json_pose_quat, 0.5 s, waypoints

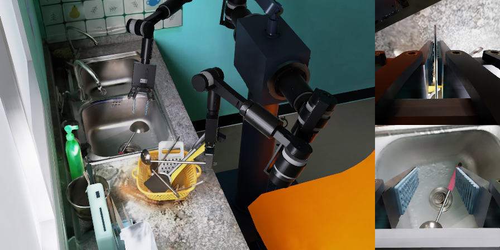R 524 -96 117, 24 38 -89, 96 -20 18, 46. L 345 305 149, 10 19 -98, 38 90 21, 4. Camera 767 1508 1439, -20 -73 -66, -96 27 0
{"right": {"position": [0.524, -0.096, 0.117], "rotation": [0.068, -0.743, -0.628, -0.221], "gripper": 0.046}, "left": {"position": [0.345, 0.305, 0.149], "rotation": [0.031, 0.196, 0.975, 0.102], "gripper": 0.004}}

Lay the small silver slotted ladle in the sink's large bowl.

{"right": {"position": [0.488, -0.070, 0.202], "rotation": [0.086, -0.689, -0.687, -0.213], "gripper": 0.040}, "left": {"position": [0.385, 0.236, 0.194], "rotation": [0.050, 0.364, 0.926, 0.085], "gripper": 0.000}}
